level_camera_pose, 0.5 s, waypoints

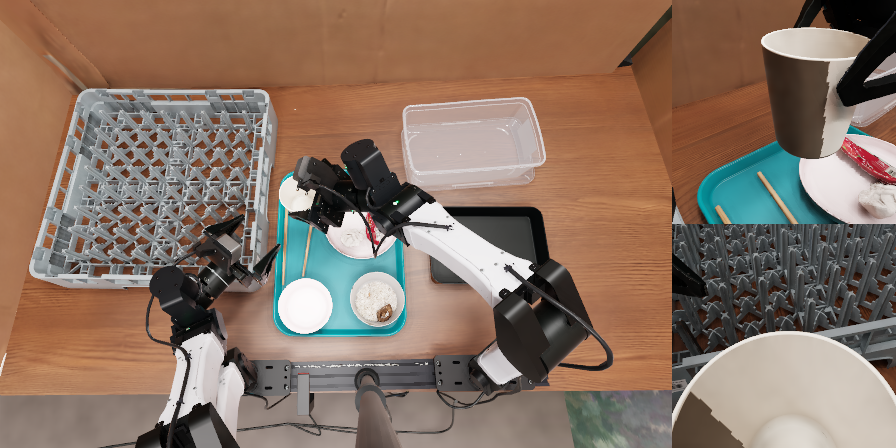R -88 701 295, -83 51 21, 25 1 97, 75. L -174 724 226, 63 10 77, 78 0 -63, 94. Camera 914, -3 95 32, 100 3 0
R478675324417551521525501597075 L456681307563510577578500437094

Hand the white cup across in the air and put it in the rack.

R478675324417551521525501597033 L476686324573511567568498426094
